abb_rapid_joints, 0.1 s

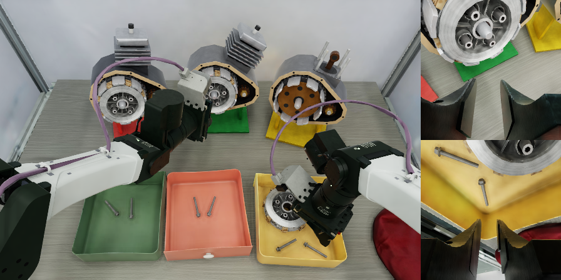R joints 16 90 62 -61 -4 -34, 233 -245 78, 0 7 -100, 77 -63 -5, 19. L joints -31 111 73 19 -3 -1, 491 23 155, 83 -45 -32, -47 -88 2, 31. Camera 4 0 709, 60 1 -80, 2 -100 0
T_ROB_R: MoveAbsJ [15.9,89.9,61.8,-60.6,-4.2,-34.3], vmax, fine, tool0;
T_ROB_R: g_MoveTo 18.6;
T_ROB_L: MoveAbsJ [-31.4,110.8,73.3,19.0,-2.5,-1.5], vmax, fine, tool0;
T_ROB_L: g_MoveTo 30.8;

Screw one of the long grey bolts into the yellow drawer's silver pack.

T_ROB_R: MoveAbsJ [17.3,91.3,59.1,-60.8,-4.7,-39.6], vmax, fine, tool0;
T_ROB_R: g_MoveTo 17.9;
T_ROB_L: MoveAbsJ [-30.1,108.1,71.2,17.9,8.1,0.9], vmax, fine, tool0;
T_ROB_L: g_MoveTo 30.7;
